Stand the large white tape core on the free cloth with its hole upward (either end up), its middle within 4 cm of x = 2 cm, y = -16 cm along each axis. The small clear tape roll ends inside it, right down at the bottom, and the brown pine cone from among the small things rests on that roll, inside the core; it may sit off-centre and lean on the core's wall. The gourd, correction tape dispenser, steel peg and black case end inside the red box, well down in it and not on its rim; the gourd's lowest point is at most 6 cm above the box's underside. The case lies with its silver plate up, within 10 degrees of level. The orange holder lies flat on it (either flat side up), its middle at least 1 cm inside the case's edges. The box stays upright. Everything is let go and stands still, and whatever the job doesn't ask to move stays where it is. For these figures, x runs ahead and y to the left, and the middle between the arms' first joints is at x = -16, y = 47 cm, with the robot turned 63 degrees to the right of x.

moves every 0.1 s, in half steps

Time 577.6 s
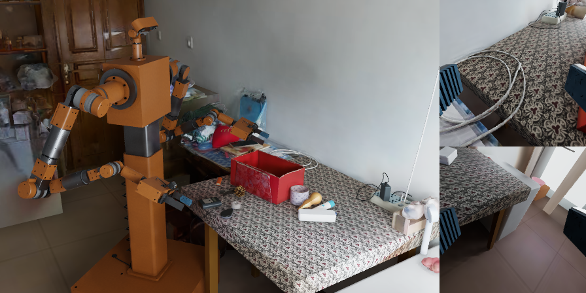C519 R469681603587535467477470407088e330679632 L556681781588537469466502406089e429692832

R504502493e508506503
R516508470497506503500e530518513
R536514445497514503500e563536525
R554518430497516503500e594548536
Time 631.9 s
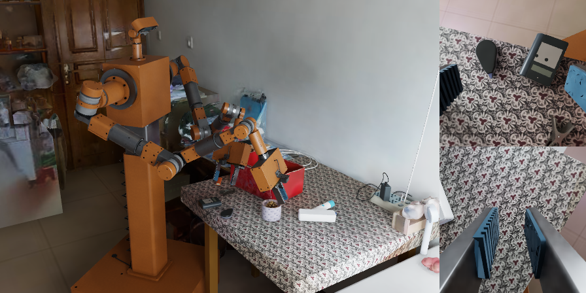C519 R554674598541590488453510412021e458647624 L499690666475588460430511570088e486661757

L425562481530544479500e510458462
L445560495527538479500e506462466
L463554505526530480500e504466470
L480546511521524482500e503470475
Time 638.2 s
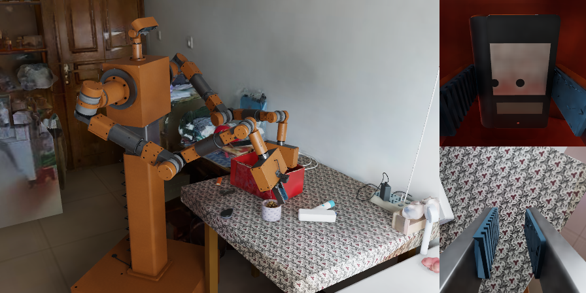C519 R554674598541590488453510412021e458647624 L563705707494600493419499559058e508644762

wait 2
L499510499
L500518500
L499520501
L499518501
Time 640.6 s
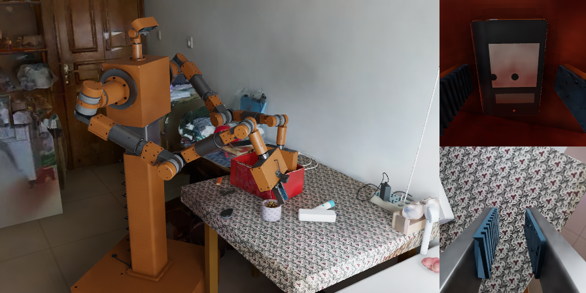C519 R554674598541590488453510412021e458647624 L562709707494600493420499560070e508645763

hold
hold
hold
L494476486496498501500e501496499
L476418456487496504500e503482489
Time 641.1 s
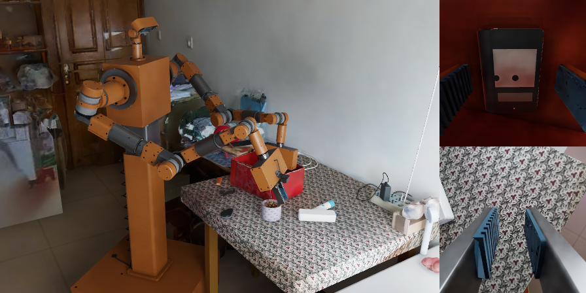C519 R554674598541590488453510412021e458647624 L562707706493599492419499559070e508644763

L457358433480496508500e506470480
L441332429477498508500e507460476
L441346446482502504500e504464479
L459402470489504503500e503476486
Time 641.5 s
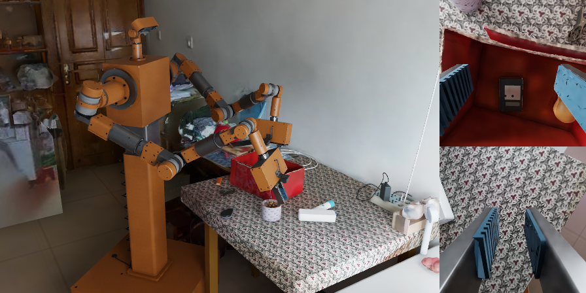C519 R554674598541590488453510412021e458647624 L549672692488596476419504558070e509637758

L485462490e503488494
L497494497
hold
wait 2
L493510490e496504499
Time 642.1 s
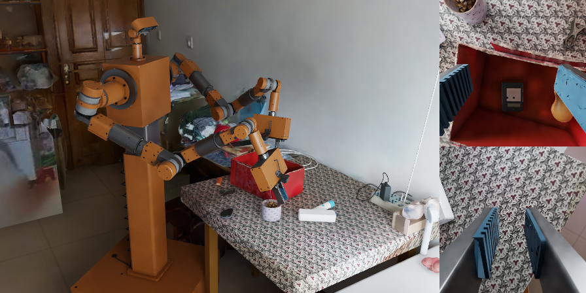C519 R554674598541590488453510412021e458647624 L548668690488596475419505558070e509636757

L472538457493500504500e484516493
L444574418487502510500e469530486
L415598390486500514500e456538478
L389608379483498517500e445544476
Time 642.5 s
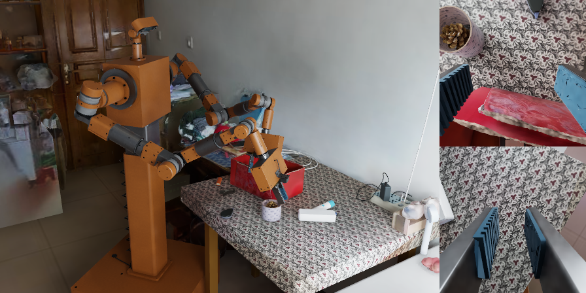C519 R554674598541590488453510412021e458647624 L534685671481592465418505557070e502642754

L375608379481498518500e441546477
L371600389483496520500e441540480
L381582407484494518500e445534481
L404558431489494514500e456526487
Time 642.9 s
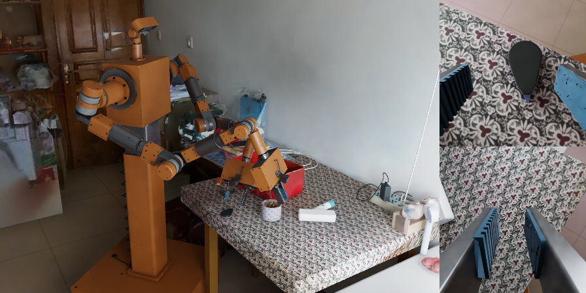C519 R554674598541590488453510412021e458647624 L512703649472584453416502554070e491650750

L442534461494498508500e475514491
L479514487e490504496
L496502499
hold
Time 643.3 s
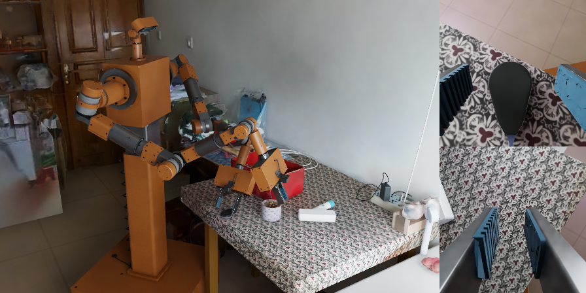C519 R554674598541590488453510412021e458647624 L503708645469581451415499553070e488652749

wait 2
L501508499501496499500
L503514494506494497500
L503512494506496497500
L500510497e517494506
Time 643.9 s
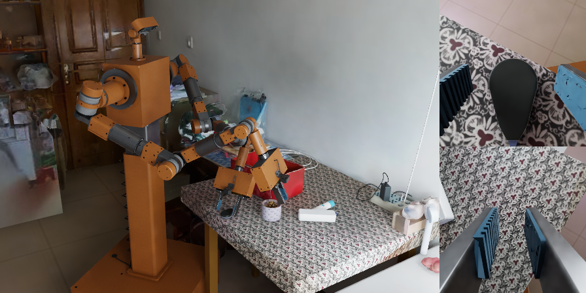C519 R554674598541590488453510412021e458647624 L503710643471583452414500551070e487651748

L500512500e520496511
L504516504
L501510501
L500508500
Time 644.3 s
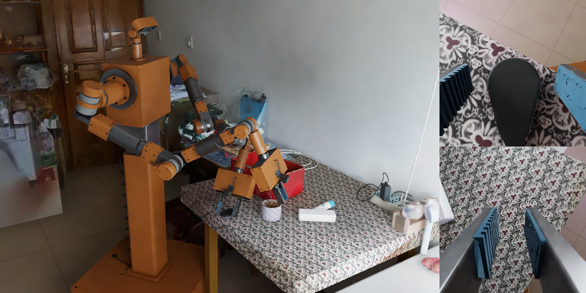C519 R554674598541590488453510412021e458647624 L504713644472583452414500550070e489650749

L500508500
L500504500e517494509
L500502500500500500465e517494509
L506502503501500499465
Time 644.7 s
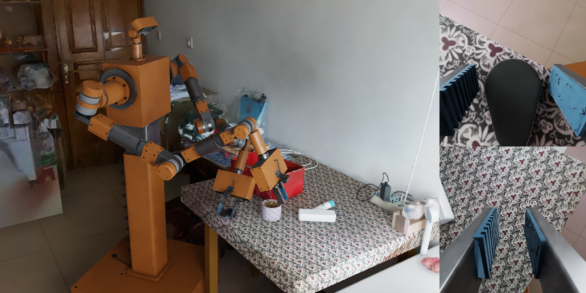C519 R554674598541590488453510412021e458647624 L504713643472583452414500551053e491650750

L500500500500500500476
L500500500500500500488
L500500500500500500492
L500500500500500500492
L500500500500500500492
L500488500
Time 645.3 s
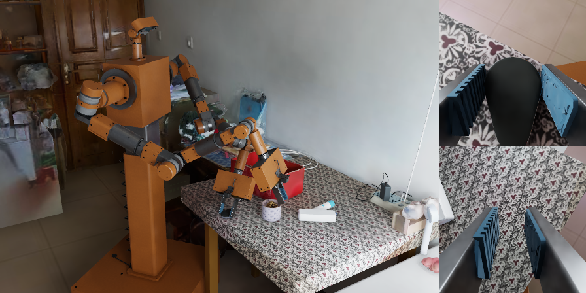C519 R554674598541590488453510412021e458647624 L504713644471583452414500551044e491650750

L500476500
L501474499
L501486499
Le510498504
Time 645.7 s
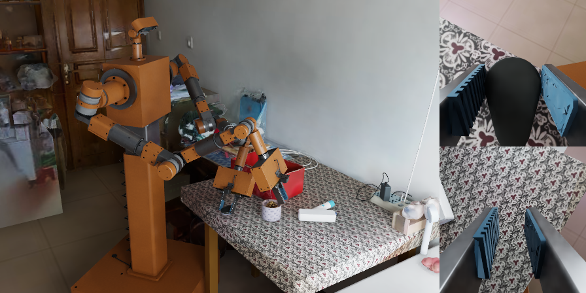C519 R554674598541590488453510412021e458647624 L504710643471583452414500551044e492649750

Le508498506
hold
hold
hold
L504490504500502500490e501500501
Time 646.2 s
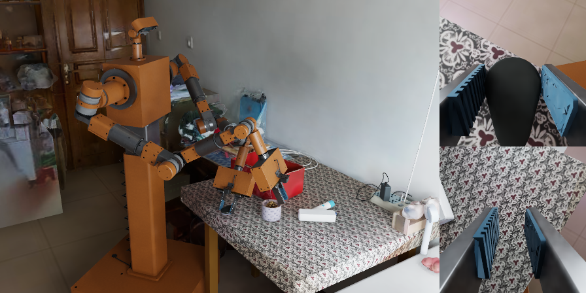C519 R554674598541590488453510412021e458647624 L504709644471583453414499551044e493649750

L511462514501508499490e507494501
L521430527501512499490e513486502
L531406540501516496490e516484502
L536394551501518493490e517480500
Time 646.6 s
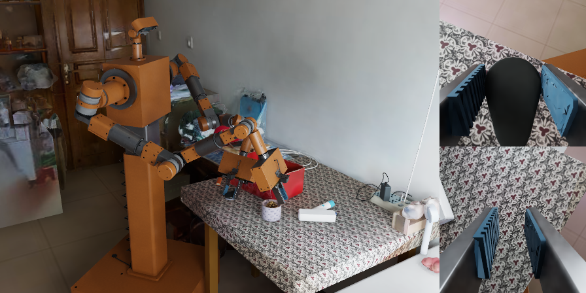C519 R554674598541590488453510412021e458647624 L508693652468585458420500560044e496646750

L538394558501518493490e517478500
L536406560501516496490e516478499
L529426553501510496490e513482499
L518454530500506497490e506492500
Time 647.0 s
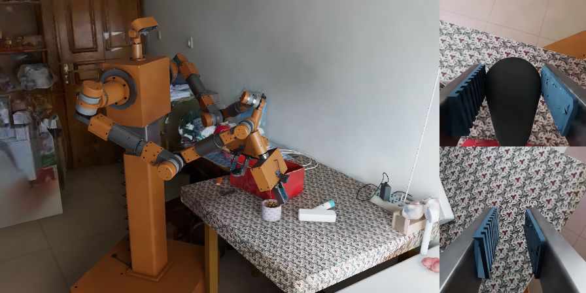C519 R554674598541590488453510412021e458647624 L515675663467587462426502568044e499642750

L507484510e503496500
L501496501
hold
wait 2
L511502511e504502504
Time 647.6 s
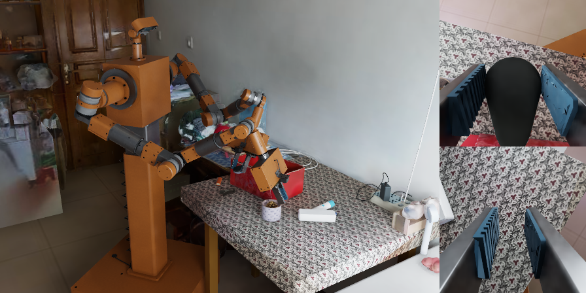C519 R554674598541590488453510412021e458647624 L516674665467587462427502568044e500641751

L541508541501504499490e517502517
L574512581503510497490e534500534
L595508611503512500490e545498546
L601502628501512501490e549494553
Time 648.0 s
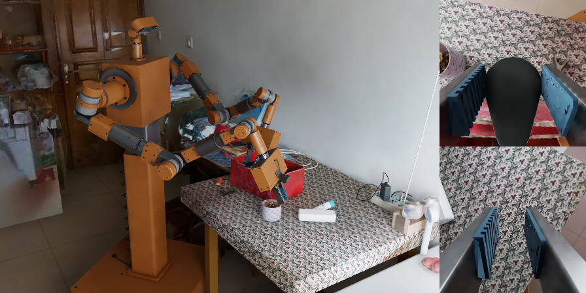C519 R554674598541590488453510412021e458647624 L532676684464587467433501574044e506641758

L595496631499514501490e548494557
L581490622496512501490e542492554
L560488598496508501490e532494544
L535492558496504501490e520496526
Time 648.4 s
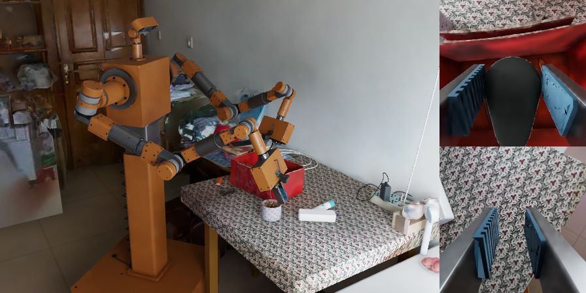C519 R554674598541590488453510412021e458647624 L548674708461586468439502580044e514640768

L515496521e507498510
L503500503
hold
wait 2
L494536491499504501490e490512496
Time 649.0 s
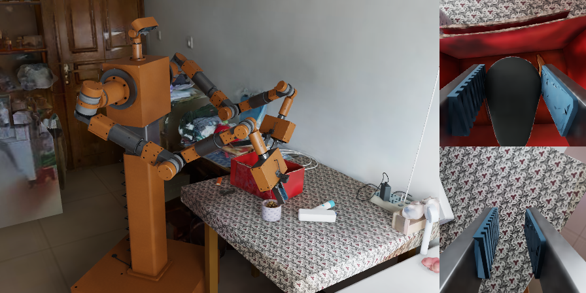C519 R554674598541590488453510412021e458647624 L549675709461586467440503580044e514641769

L478622474494510503490e468538487
L454684467496516504490e449558483
L448652481499516504490e458544486
L472562494500506503490e480518494
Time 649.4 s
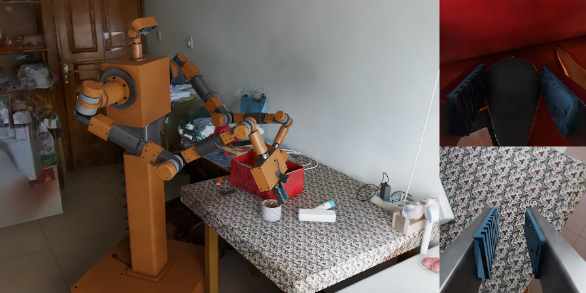C519 R554674598541590488453510412021e458647624 L541705704455584470448503586044e507649766

L493510499
hold
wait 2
L500510500
L500518500
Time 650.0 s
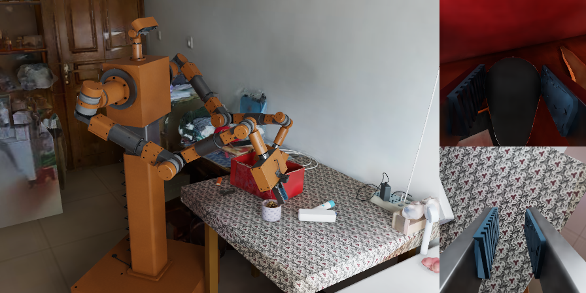C519 R554674598541590488453510412021e458647624 L541706704456584469448504585044e507649766

L500518500
L500518500
L500516500
L500514500
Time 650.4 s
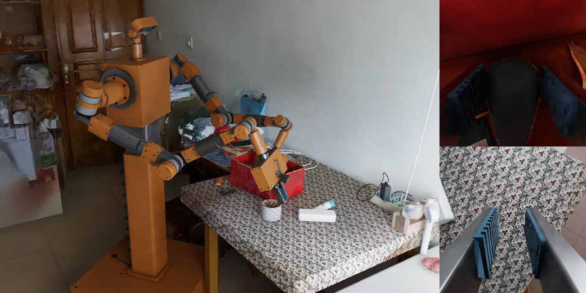C519 R554674598541590488453510412021e458647624 L541709703456584469448504585044e507649766

L499512501
L499510501
L500510500
L500510500
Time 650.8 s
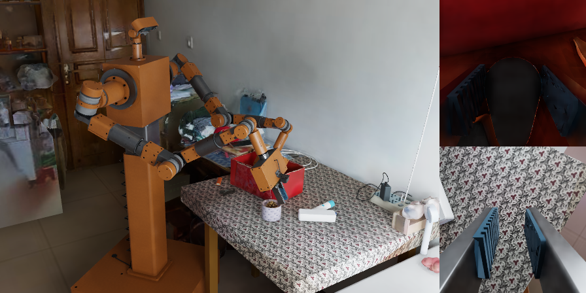C519 R554674598541590488453510412021e458647624 L541711703456584469448504585044e507649766

L500506500
L500502500500502500514
L501500501500502500512
L501500501500500500507
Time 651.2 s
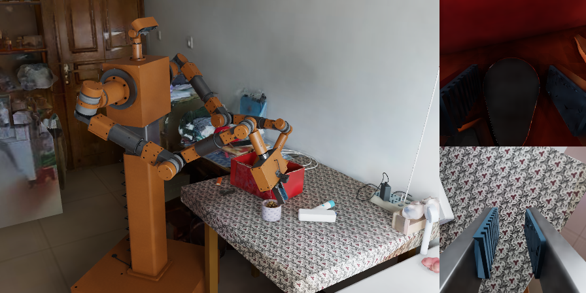C519 R554674598541590488453510412021e458647624 L540713703455584469448504586056e507649766

hold
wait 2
L500492500
L499484501
L499480501
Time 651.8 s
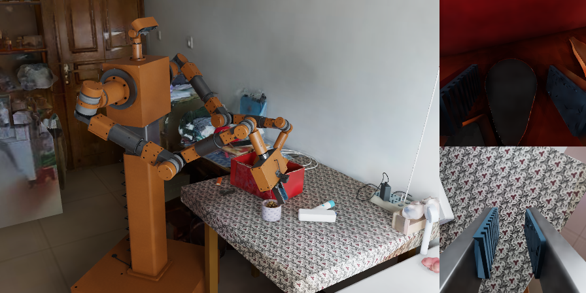C519 R554674598541590488453510412021e458647624 L541710704455584469449504586056e507649766

L500478500
L500488500
hold
hold
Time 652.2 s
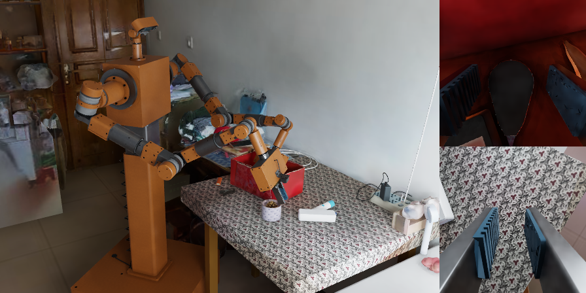C519 R554674598541590488453510412021e458647624 L541708704456584469449504586056e507648766

hold
L508478503503502497500e507488496
L527420510513504490500e523460489
L544360519526506480500e537428480
L546330527530506473500e540410478
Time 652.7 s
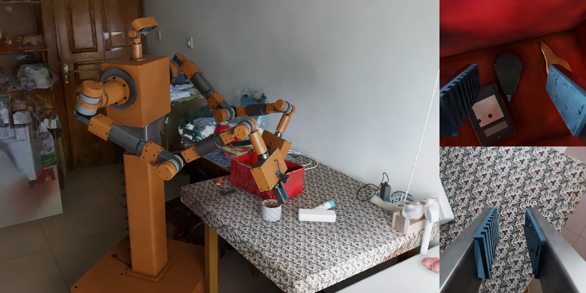C519 R554674598541590488453510412021e458647624 L546688708463591483451496587056e512640764

L539340529527504473500e531418480
L524392519517502480500e520442486
L508458506506500492500e507478496
L503494500
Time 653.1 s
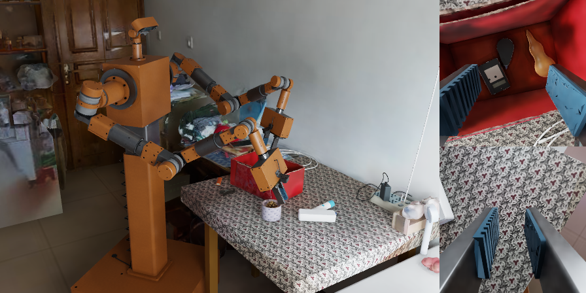C519 R554674598541590488453510412021e458647624 L551668711474596493452493587056e515629761

hold
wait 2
L496504499501500499500e496508499
L484514493504502493500e484524493
L466528486507502484500e468546487
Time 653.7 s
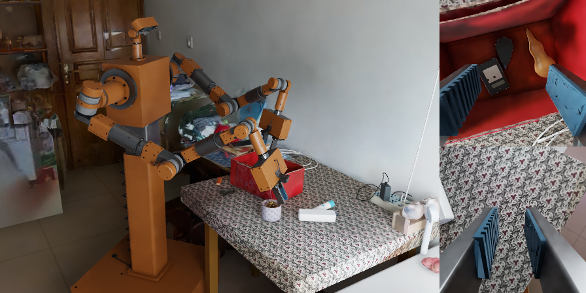C519 R554674598541590488453510412021e458647624 L549670710478597496451493587056e513633760

L446532477507502479500e452564483
L427532468506504477500e441572480
L411528461502504476500e429574480
L398518460495502477500e421574480
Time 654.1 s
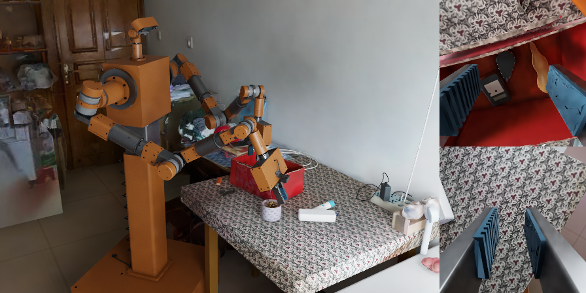C519 R554674598541590488453510412021e458647624 L533676704497600499452500588056e500647756

L393506462489500480500e418568482
L394496467485500484500e421558485
L407490474483500489500e429546488
L427490482486498494500e445532493
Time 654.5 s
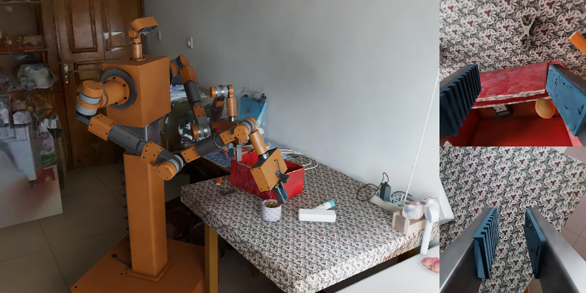C519 R554674598541590488453510412021e458647624 L513674697509599488452514586056e485659753

L453494490490498499500e468518496
L483498497e487508498
hold
hold
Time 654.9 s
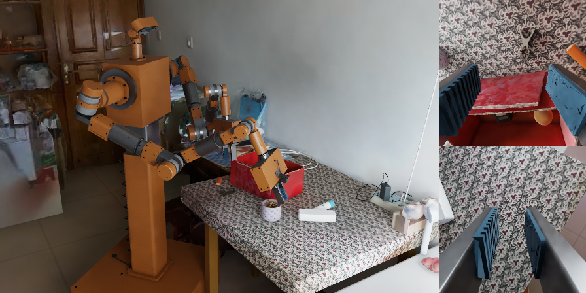C519 R554674598541590488453510412021e458647624 L509674696509598485451517586056e481661753

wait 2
L501520499504500501500e499504504
L504568493510500504500e496516516
L504620493515500510500e493528527
L499650504520500511500e490534532
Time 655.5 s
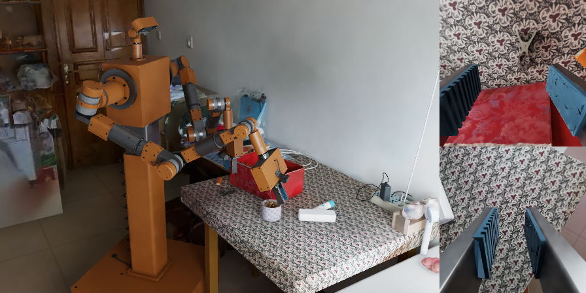C519 R554674598541590488453510412021e458647624 L509692695505600493450509586056e480664756

L494642514518500510500e488532531
L493596516513500507500e491520520
L497536508e497508508
L499506501
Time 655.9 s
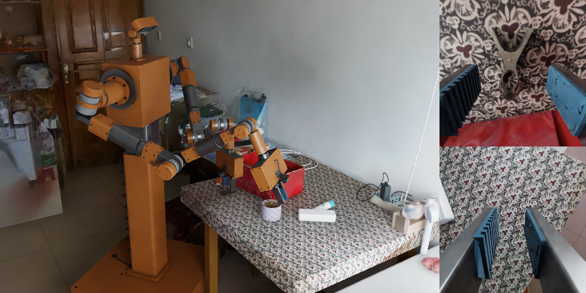C519 R554674598541590488453510412021e458647624 L508709697500600501450499586056e479669760

hold
hold
hold
L501506499500506500487
L500512497500512500487
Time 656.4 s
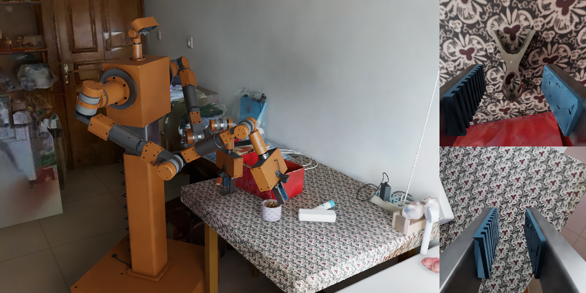C519 R554674598541590488453510412021e458647624 L508710696500600500453500588045e479669761

L501516499500508500495
L500516500
L499514501e515502513
L500514500e518500513
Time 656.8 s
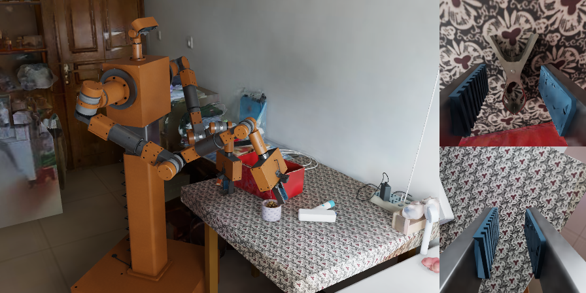C519 R554674598541590488453510412021e458647624 L508713696500600500455500589043e480669762

L503512503
L501510501
L500510500
L500506500
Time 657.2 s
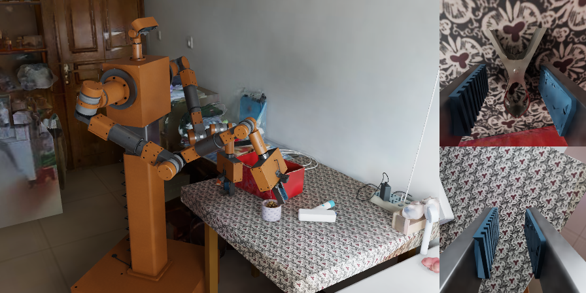C519 R554674598541590488453510412021e458647624 L508714696500600500455500589043e481669763

L499502501500500500466
L501500501500500500466e510498504
L501500501500500500477e510498504
L501500501500500500489
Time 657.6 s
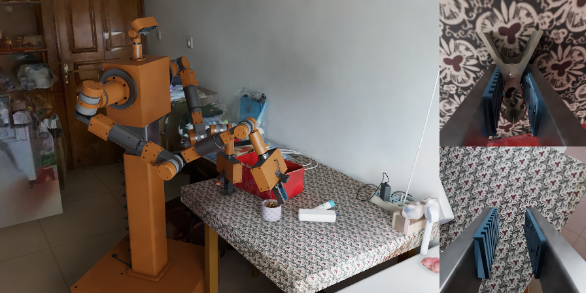C519 R554674598541590488453510412021e458647624 L508715696499600500455500590017e482670764

L500500500500500500493
L500500500501500499493
L500500500500500500493
L500488500
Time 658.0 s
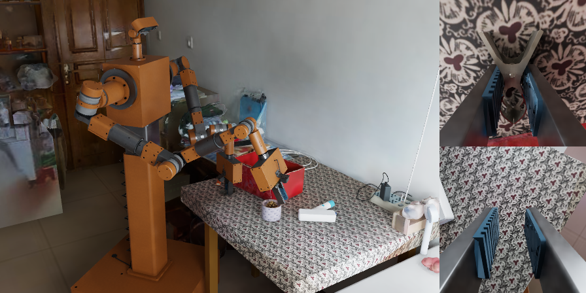C519 R554674598541590488453510412021e458647624 L508715696500600500455500590017e482669764

L500476500
L500474500
L500486500
L500496497
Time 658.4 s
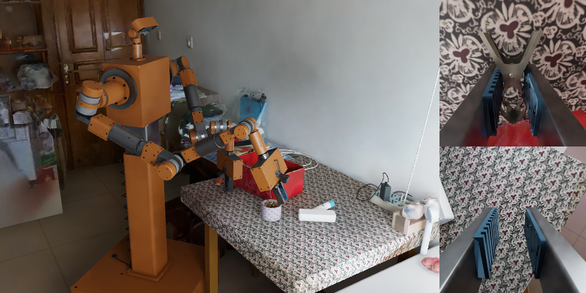C519 R554674598541590488453510412021e458647624 L508711697500600500455500590017e483669763

hold
hold
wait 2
L501476496499500499490e500496494
L504420490493500493490e503484480
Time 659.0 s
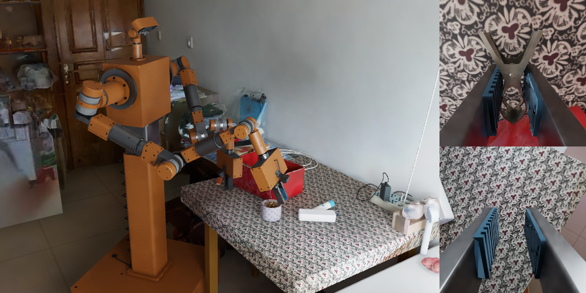C519 R554674598541590488453510412021e458647624 L508706696501600500455501590017e483667761

L504364487485500490490e504472468
L501342493480498489490e503466460
L499360501482498487490e502468465
L497410506487500493490e502478476
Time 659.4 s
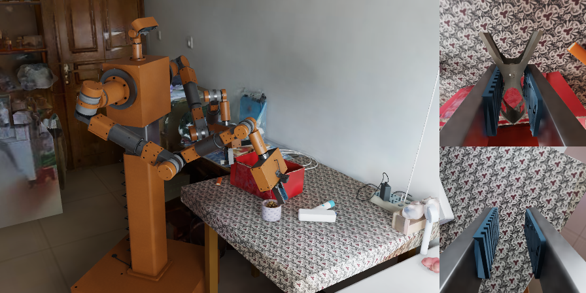C519 R554674598541590488453510412021e458647624 L508677696509599487455516588017e484661755

L497466503e501490490
L500494500
hold
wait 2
L527506510506500500490e517494506
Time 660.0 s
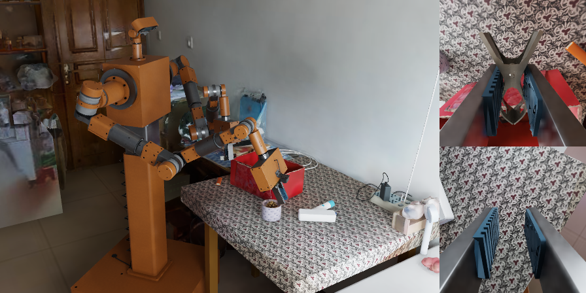C519 R554674598541590488453510412021e458647624 L509674696510599487455516588017e486659755

L596516543517500500490e558478524
L665516582524498502490e599458546
L694500606521496507490e616442557
L673482607514494509490e603436553
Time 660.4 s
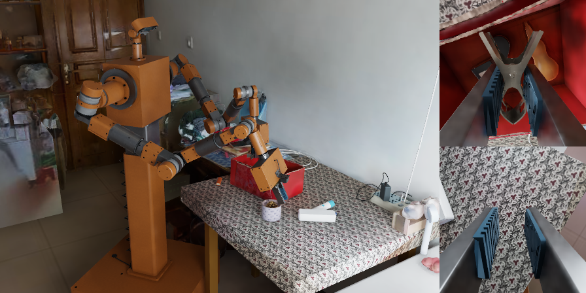C519 R554674598541590488453510412021e458647624 L542676714505600501454501589017e503651763

L613476574506494506490e566452539
L542488529e525480514
L508496506
hold
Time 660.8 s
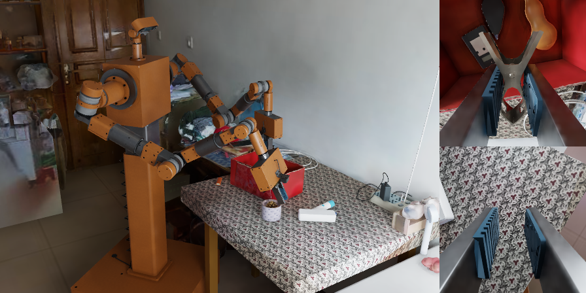C519 R554674598541590488453510412021e458647624 L553673721504600503452500588017e509647767

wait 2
L504540499500498500490e487520504
L511628500501494499490e462560515
L507688510503496497490e440586525
L496656516e449570522
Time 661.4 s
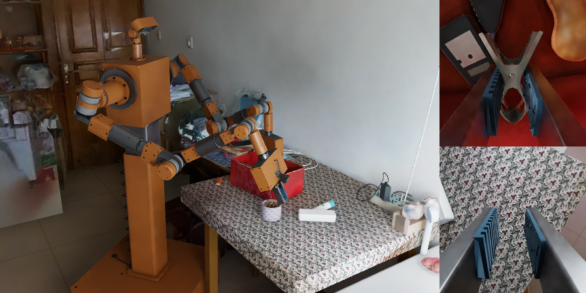C519 R554674598541590488453510412021e458647624 L554701721506600503451500587017e502657770

L493570510e477528508
L496514504
hold
hold
